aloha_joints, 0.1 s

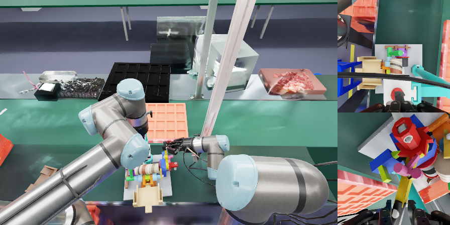R joints 89 -75 134 -170 -30 319, 460 53 148, 19 87 -46, -85 38 37, 30. L joints 44 -108 104 -85 -90 -324, 341 142 329, 0 0 -100, 99 14 0, 1. Camera -59 10 974, 68 4 -73, 5 -100 0
[0.774, -1.894, 1.810, -1.486, -1.577, -5.652, 0.01, 1.560, -1.309, 2.333, -2.969, -0.517, 5.566, 0.34]

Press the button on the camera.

[0.774, -1.894, 1.810, -1.486, -1.577, -5.652, 0.01, 1.551, -1.393, 2.360, -2.859, -0.507, 5.362, 0.34]
